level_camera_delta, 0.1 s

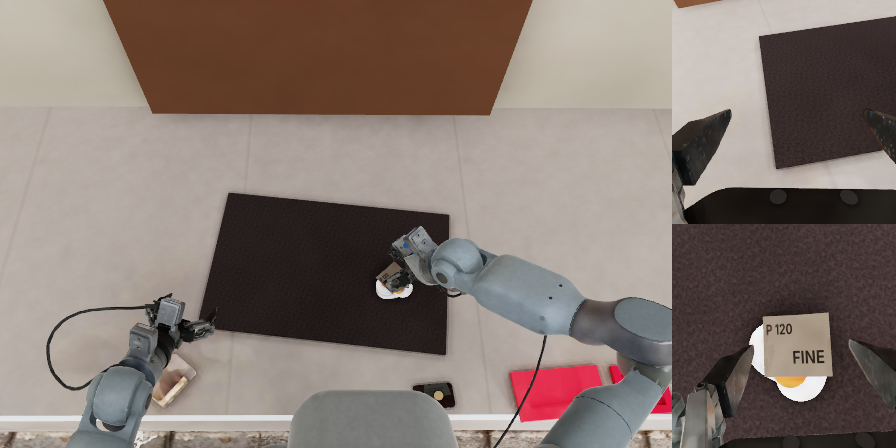R 149 1288 551, -29 90 31, 74 0 68, 78. L -300 1162 433, 21 58 79, 96 3 -28, 101. Camera 1353, 0 88 47, 100 0 0

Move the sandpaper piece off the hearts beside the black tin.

R499509499500501499499
